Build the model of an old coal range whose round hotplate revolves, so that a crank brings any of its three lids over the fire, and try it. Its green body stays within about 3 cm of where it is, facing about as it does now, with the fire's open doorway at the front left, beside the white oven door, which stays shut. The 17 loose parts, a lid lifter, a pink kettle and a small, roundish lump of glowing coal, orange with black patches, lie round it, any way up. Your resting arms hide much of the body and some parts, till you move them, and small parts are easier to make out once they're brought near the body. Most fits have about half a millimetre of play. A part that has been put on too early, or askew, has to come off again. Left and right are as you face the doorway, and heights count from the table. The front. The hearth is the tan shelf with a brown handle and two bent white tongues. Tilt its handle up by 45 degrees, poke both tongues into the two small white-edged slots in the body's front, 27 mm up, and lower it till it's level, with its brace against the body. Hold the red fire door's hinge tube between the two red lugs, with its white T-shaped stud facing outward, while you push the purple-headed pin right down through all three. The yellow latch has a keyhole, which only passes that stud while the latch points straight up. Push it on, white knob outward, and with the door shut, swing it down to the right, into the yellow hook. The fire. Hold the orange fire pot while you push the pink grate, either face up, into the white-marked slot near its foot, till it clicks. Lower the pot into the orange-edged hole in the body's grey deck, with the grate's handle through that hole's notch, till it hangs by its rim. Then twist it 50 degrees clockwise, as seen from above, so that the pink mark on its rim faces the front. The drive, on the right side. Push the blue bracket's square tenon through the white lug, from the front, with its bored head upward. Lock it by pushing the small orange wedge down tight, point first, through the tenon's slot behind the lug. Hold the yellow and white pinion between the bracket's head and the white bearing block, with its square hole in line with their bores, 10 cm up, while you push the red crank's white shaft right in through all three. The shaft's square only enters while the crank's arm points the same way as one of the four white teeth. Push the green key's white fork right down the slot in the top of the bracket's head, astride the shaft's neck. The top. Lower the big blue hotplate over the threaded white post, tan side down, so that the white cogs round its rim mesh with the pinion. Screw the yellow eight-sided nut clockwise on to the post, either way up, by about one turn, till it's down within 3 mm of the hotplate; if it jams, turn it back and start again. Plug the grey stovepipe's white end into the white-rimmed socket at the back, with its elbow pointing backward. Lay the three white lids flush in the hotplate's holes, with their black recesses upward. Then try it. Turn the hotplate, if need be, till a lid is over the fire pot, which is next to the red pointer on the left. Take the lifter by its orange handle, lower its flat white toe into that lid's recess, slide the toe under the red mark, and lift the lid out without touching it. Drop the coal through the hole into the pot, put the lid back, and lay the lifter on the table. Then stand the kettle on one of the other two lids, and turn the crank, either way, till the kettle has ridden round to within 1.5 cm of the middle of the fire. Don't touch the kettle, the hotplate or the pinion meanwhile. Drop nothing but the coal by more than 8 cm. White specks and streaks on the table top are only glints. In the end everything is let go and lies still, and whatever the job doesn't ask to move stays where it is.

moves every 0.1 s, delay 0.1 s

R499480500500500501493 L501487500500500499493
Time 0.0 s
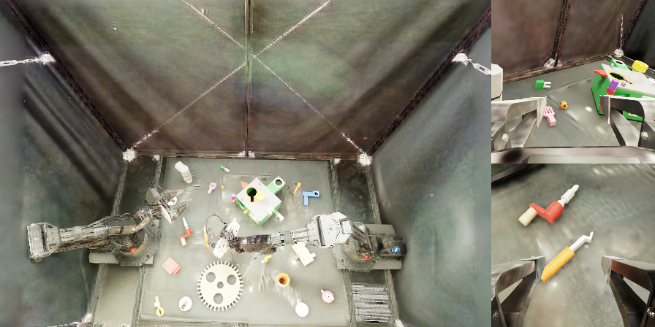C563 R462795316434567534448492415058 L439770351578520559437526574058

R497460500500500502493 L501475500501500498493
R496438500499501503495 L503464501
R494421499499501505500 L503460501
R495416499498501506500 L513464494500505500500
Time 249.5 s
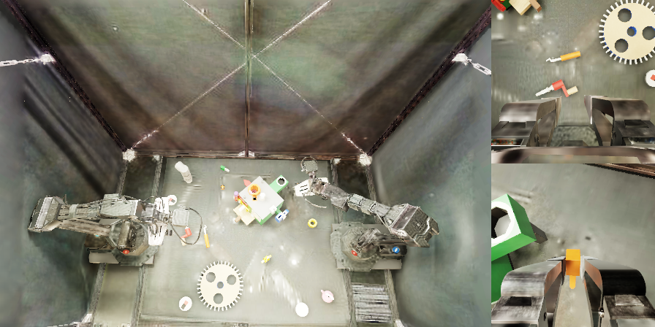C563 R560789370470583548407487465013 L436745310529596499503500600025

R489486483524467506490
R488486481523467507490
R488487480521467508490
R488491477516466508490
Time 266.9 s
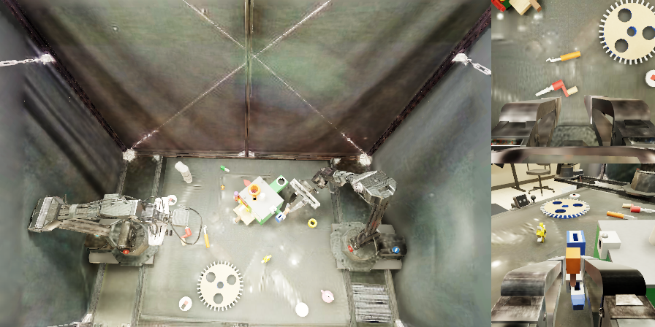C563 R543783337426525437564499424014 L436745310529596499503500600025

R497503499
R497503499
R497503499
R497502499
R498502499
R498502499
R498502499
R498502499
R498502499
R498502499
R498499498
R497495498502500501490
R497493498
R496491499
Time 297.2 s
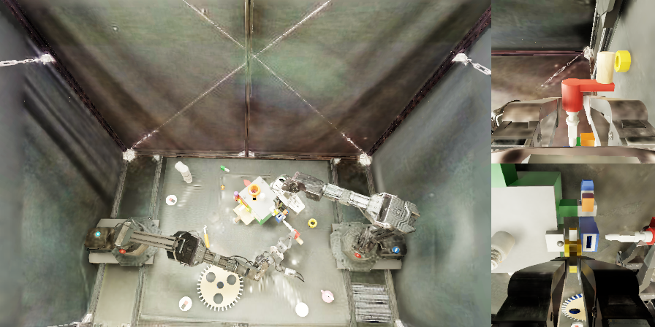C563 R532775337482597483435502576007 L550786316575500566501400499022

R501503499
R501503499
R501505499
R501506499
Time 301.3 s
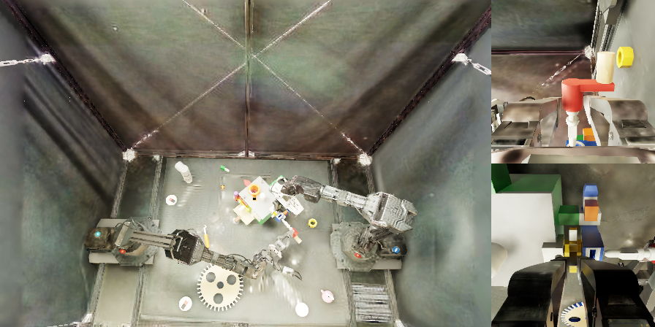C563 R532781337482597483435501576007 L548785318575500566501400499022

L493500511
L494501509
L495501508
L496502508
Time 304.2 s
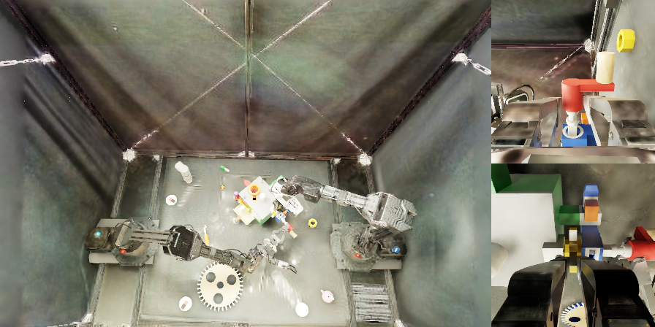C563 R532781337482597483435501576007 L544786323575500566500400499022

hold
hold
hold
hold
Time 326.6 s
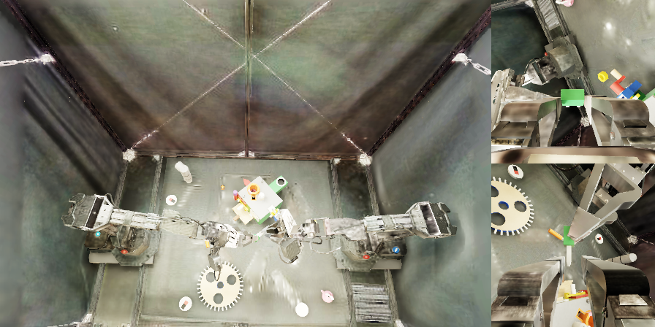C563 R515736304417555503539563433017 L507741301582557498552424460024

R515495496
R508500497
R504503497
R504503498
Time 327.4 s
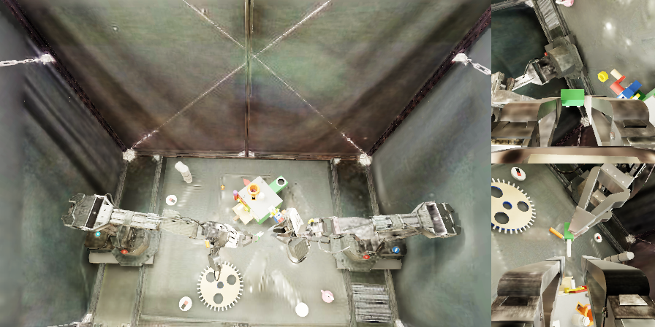C563 R519733303417555503540563433017 L507741301582557498552424460024

R501503499
hold
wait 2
R514500501493505496500 L497495510493494502490
R529499502487511492500 L493492519485488505490
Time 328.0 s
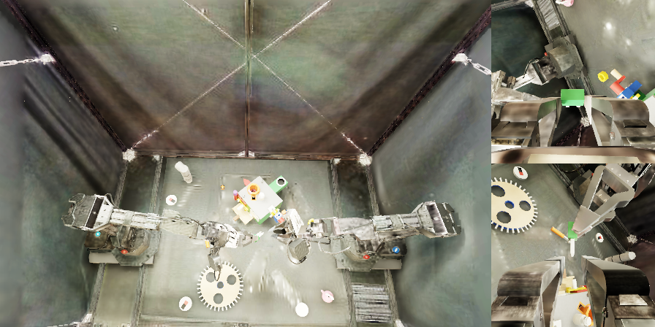C563 R520734303418556503540562432017 L507741302582557498552424461024

R544505504481517485500 L501503533477481511490
R551510504479520480500 L510517540473478516490
R553511504479522478500 L519528541471477519490
R553509505480523478500 L523532539469478519490
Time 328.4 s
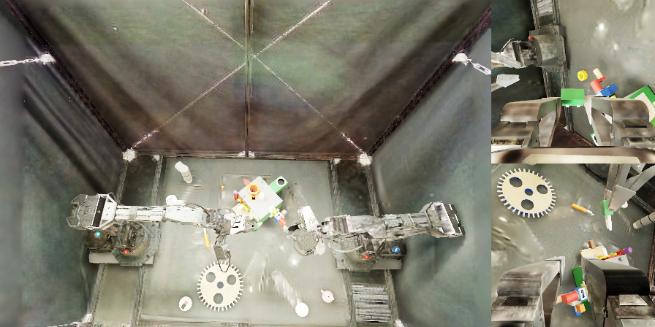C563 R535738304431572504533536413017 L508743312573568498568427494024

R551508506482524477500 L526531536467480518490
R550509506483525476500 L528532535466482517490
R543509505487523477500 L530533532465484516490
R536510504490520479500 L531533530464486514490
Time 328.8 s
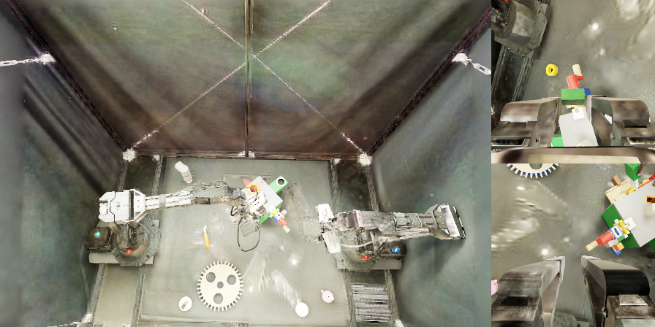C563 R554742305456590503510508401017 L517755325558580485578450537024

R519505502494511487500 L532534523464490513490
R506501502498505494500 L532534518465493511490
R499498502 L527528508470497508490
R497497502 L522521499474500505490
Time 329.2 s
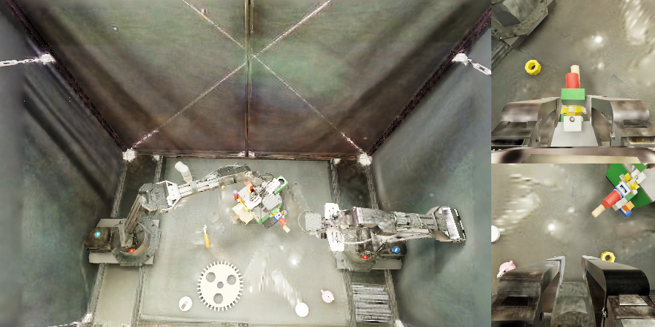C563 R562745305470595502497501400017 L529769333549577459577485562024

R497498502 L513508495485501502490
R497498501 L506499496493501500490
R497498501 L502493497
R499499501 L500493498
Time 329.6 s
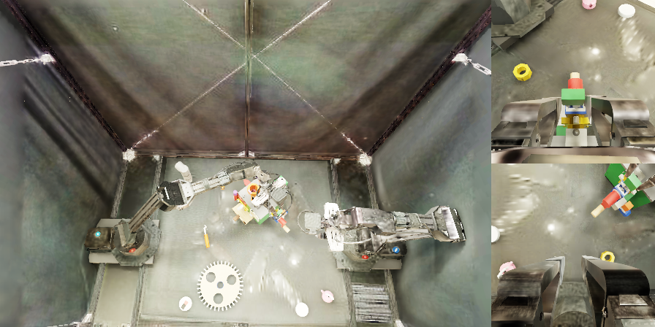C563 R562744306471596502496501400017 L533774333546571446577498564024

L500494499
L500494499
L500495499
L500496500
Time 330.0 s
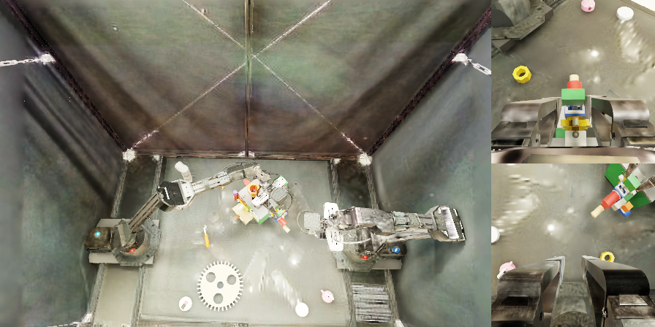C563 R561744306471596502496501400017 L533773333546570445577499563024

L500497501
L500498501
L500498501
L500498501
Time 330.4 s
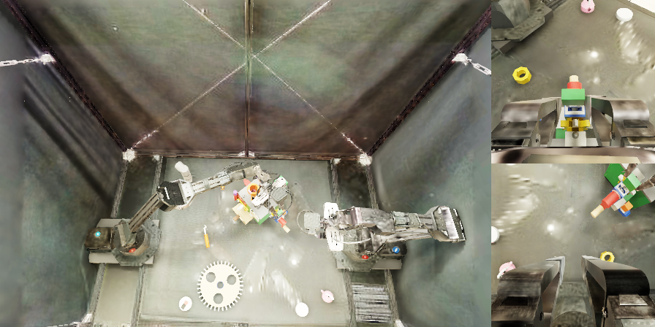C563 R561744306471596502496501400017 L533773333546570445577499563024

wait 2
L499499500
L498498499
L498498499
L497497499
L497499498
L497500498
L498502498499500500490
L498503498
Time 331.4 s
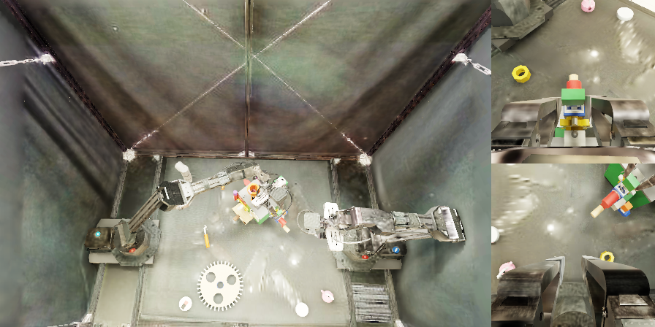C563 R561744306471596502496501400017 L533774332546570445577499564024

L498503499
L498504500
L498503500
L498503500
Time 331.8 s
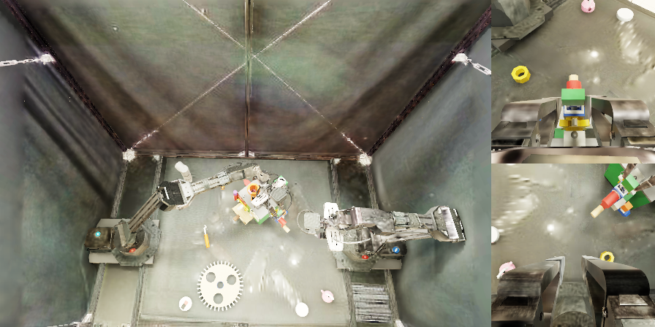C563 R561744306471596502496501400017 L533774332546569445577499564024

L498504499
L498505498
L497505498
L498505498
L498504499
L498504499
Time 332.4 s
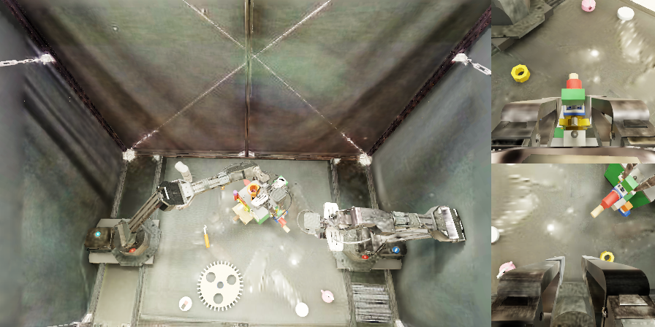C563 R561744306471596502496501400017 L533775332547569445577499564024

L498506498
L498508498500500502490
L498507499
L499505500501500500490
L499505499
L499505499
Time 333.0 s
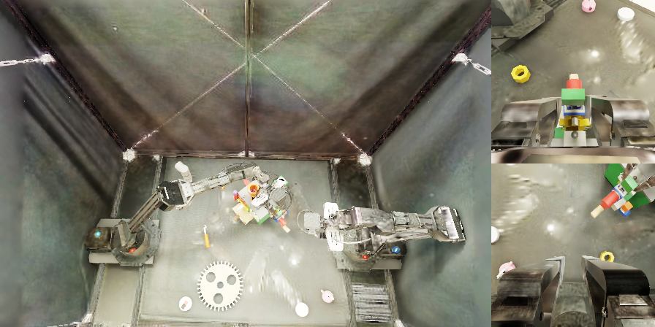C563 R561744306471596502496501400017 L533775332547569445577499564024

L498506500
L498506500
L498505499
L498506500
L498504499
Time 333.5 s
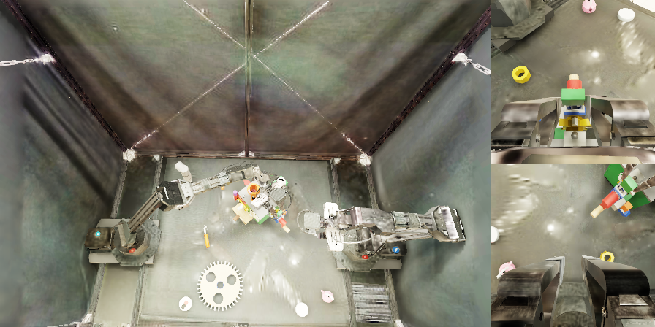C563 R561744306471596502496501400017 L533775332547569445577499564024

L499504499
L499505500
L499503500
L500502500
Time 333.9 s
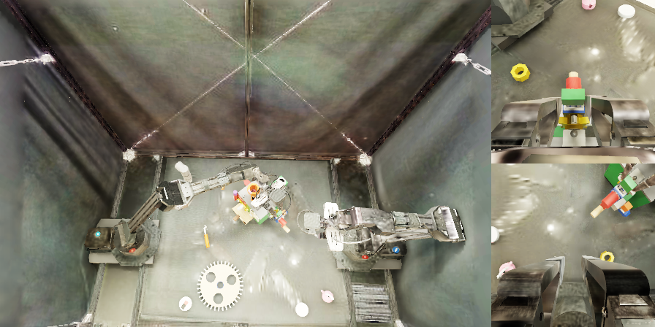C563 R561744306471596502496501400017 L533776332547570446577498564024

hold
hold
hold
hold
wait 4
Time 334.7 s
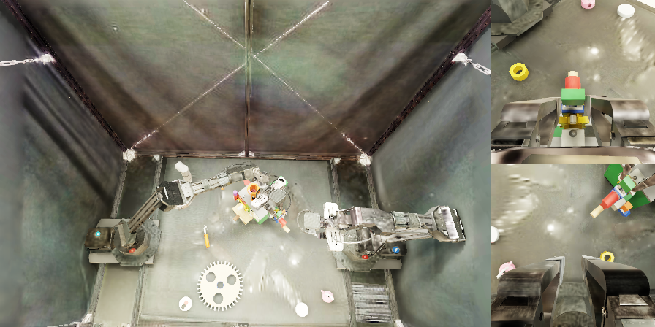C563 R561744306471596502496501400017 L533777332546570445577499564024

hold
L500507499499500501490
L499515499498500502490
L499516500
L499515499498500501490
L499507500499500500490
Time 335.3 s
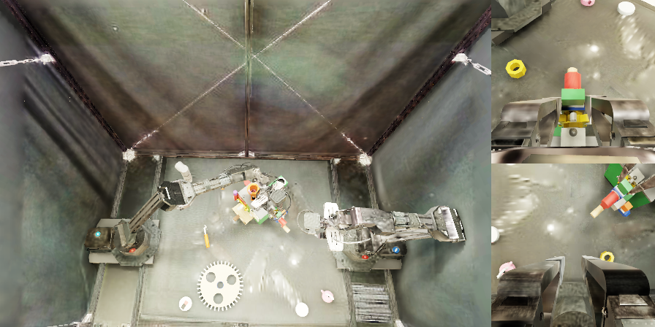C563 R561744306471596502496501400017 L533780332546569444577501564024

L500500500
hold
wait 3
L500500500501500499514
L500500500501500499514
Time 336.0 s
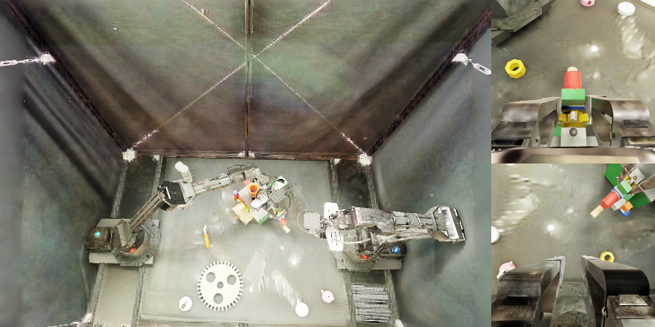C563 R561744306471596502496501400017 L533781332546569444577501564024

L499501500500500500512
hold
hold
hold
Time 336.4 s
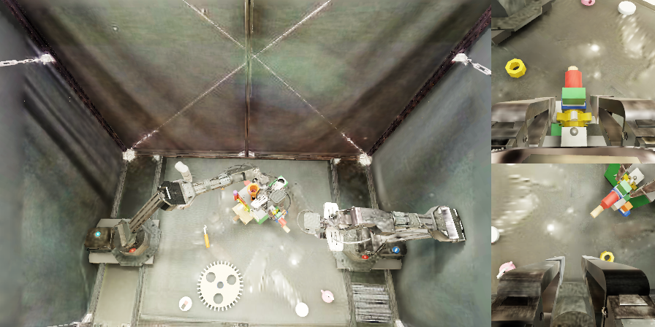C563 R561744306471596502496501400017 L533781332546569444577501564037

hold
L500498500
L501498500
L501498500
L501498500
L501498500
L501498500
L500498500
L501498500
L500498500
hold
L500498500
hold
L500498500
hold
L498494502
L496489504501500499500
L492482510
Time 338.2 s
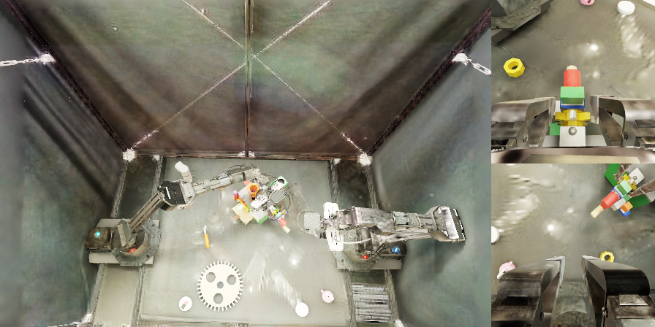C563 R561744306471596502496501400017 L532781332546569444577501564037

L489479514
L487483517
L487486517
L492491511
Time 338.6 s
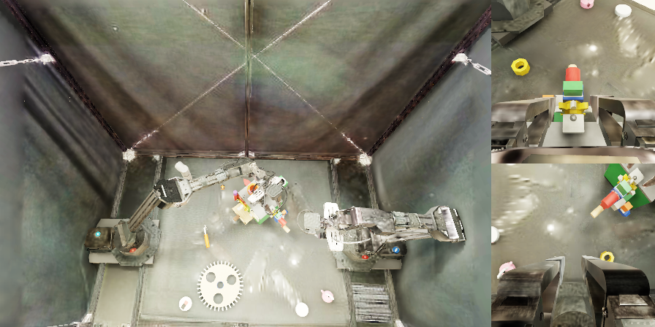C563 R561744306471596502496501400017 L529775337546569444577500564037

L495496504
L498500499
L498499498
L498500498
L499500498
hold
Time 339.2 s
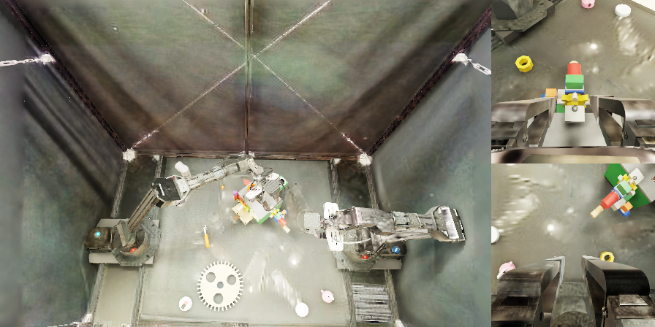C563 R561744306471596502496501400017 L528773339547569444577500564037

hold
L488504485504504503494
L476507472508508506494
L466511456512513508500
L460517446515516509500
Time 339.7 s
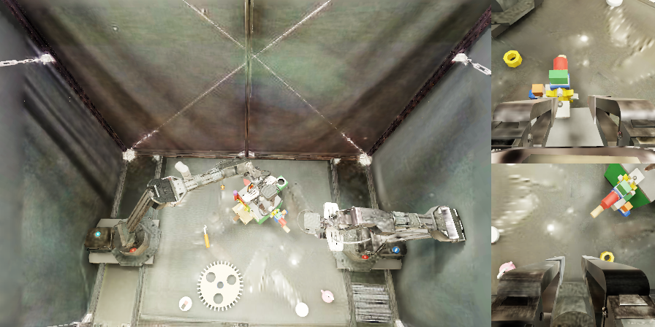C563 R561744306471596502496501400017 L522775334540574446580500560032

L456522443517519508500
L455524445518521507500
L454524448519524505500
L454525449519525505500
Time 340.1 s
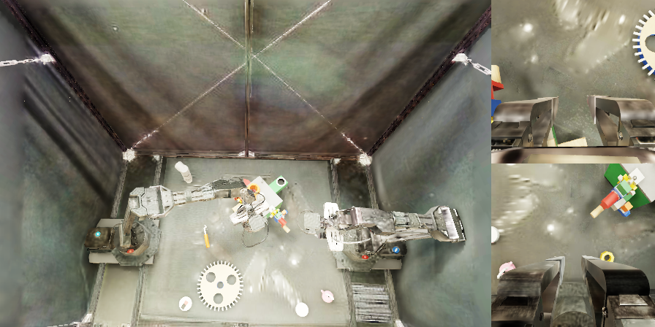C563 R561744306471596502496501400017 L506780315522587456592496539032

L454526449518528504500
L454526448518530503500
L455527450518532502500
L455527450518534501500
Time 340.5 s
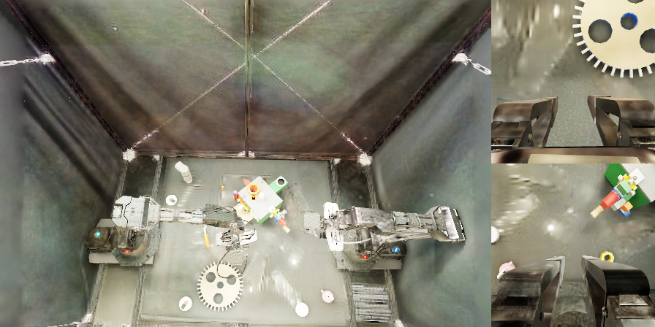C563 R561744306471596502496501400017 L490787296507596472600494503032

L455526451518536500500
L456526452518537499500
L463525458515534499500
L469524464513530500500
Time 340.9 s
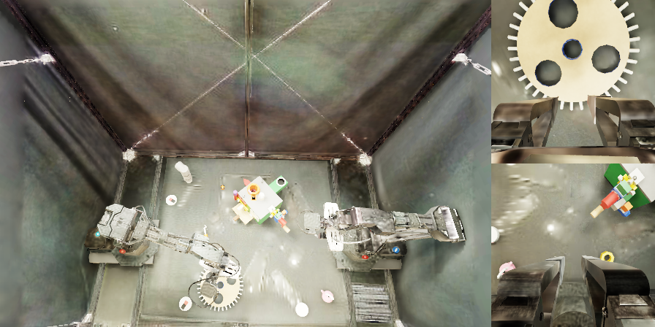C563 R561744306471596502496501400017 L475794278501600491591496459032

L482518481508518500500
L492513494505508501500
L498510503503502502500
L499509504
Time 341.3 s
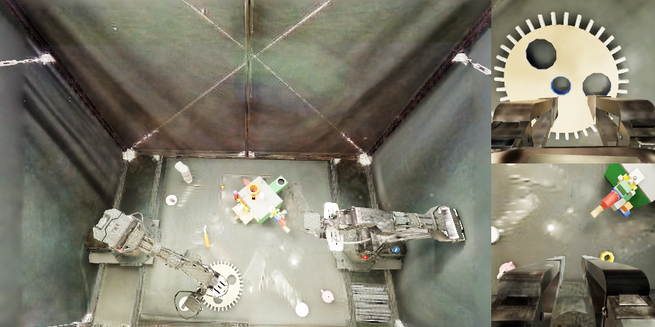C563 R561744306471596502496501400017 L469797270501600498580498440032

L499509503
L499509503
L499508502
L499507502
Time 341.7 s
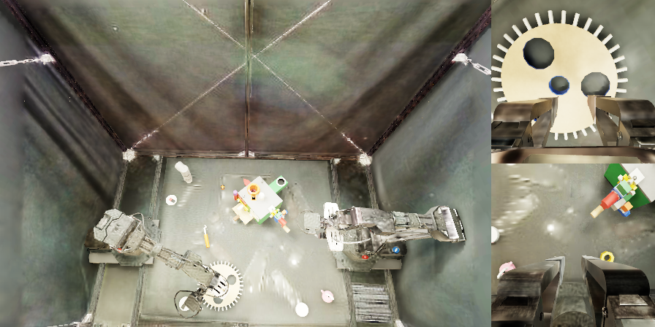C563 R561744306471596502496501400017 L469797271500600499580499440032

L500504501
L500502501
hold
hold
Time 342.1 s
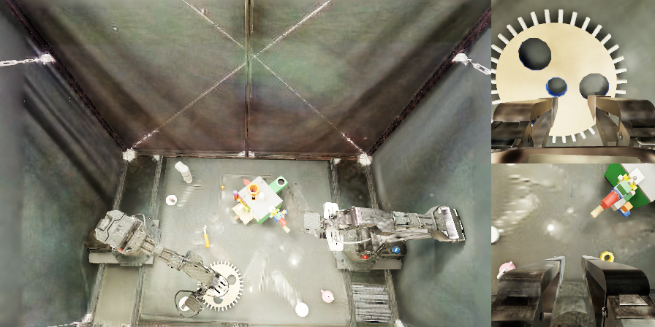C563 R561744306471596502496501400017 L469799271499600500580501440032

hold
L499510501
L497520501500500501500
L496527502
L496529502
L499521500
